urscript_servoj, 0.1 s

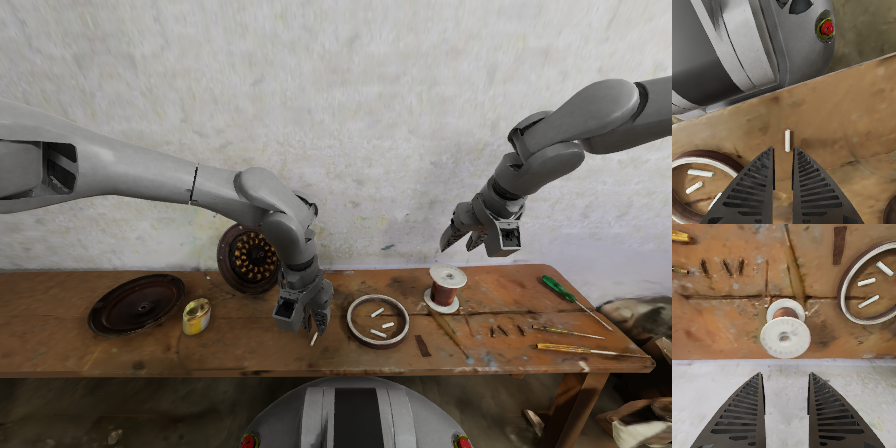R joints 66 -59 -147 -115 -37 25 41, 437 -261 196, 50 1 -86, -3 100 0, 58. L joints -31 42 120 -111 29 -30 -54, 310 93 48, 17 -5 -98, 29 96 0, 24. Base. Camera -126 27 595, 86 2 -51, 1 -100 -2
servoj([1.1602, -1.0284, -2.5626, -2.0075, -0.6510, 0.4436, 0.7198]) # right
rq_move(132) # right
servoj([-0.5419, 0.7276, 2.0973, -1.9383, 0.5089, -0.5283, -0.9443]) # left
rq_move(204) # left
set_base([0.000, 0.000, 0.0000])

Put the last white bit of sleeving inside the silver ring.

rq_move(127) # right
servoj([-0.5415, 0.7276, 2.0996, -1.9383, 0.5152, -0.5256, -0.9413]) # left
rq_move(200) # left
set_base([0.000, 0.000, -0.0005])
